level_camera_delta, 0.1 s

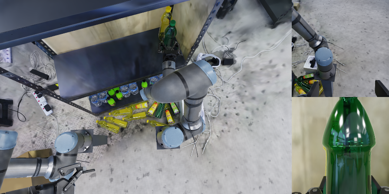R 146 828 606, 4 -2 100, 100 1 -4, 66. L -163 539 -147, 77 64 7, 14 -6 -99, 87. Camera 1677, 0 97 26, 100 0 0

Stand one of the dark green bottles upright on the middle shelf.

R501510523500500500460 L500500500500500500500
